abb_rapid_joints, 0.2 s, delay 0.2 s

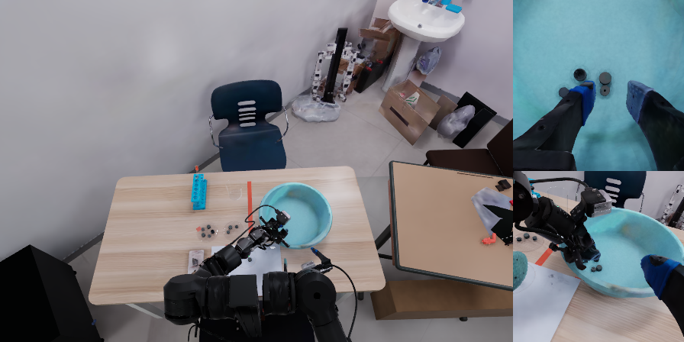R joints -64 20 11 118 5 9 28, 171 -172 225, 95 27 -18, 30 -95 12, 94. L joints -33 8 59 46 -23 -2 28, 331 -143 79, 43 -55 -72, -79 -62 0, 25. Camera -147 -27 1238, 56 -1 -83, -5 -100 -2
T_ROB_R: MoveAbsJ [-64.5,20.1,10.7,118.1,5.0,9.0,28.1], vmax, fine, tool0;
T_ROB_R: g_MoveTo 94.2;
T_ROB_L: MoveAbsJ [-32.5,8.1,59.4,46.2,-23.3,-2.3,28.2], vmax, fine, tool0;
T_ROB_L: g_MoveTo 24.9;

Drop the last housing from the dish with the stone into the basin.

T_ROB_L: MoveAbsJ [-32.2,6.3,59.2,51.6,-23.8,-1.1,33.2], vmax, fine, tool0;
T_ROB_L: g_MoveTo 25.5;
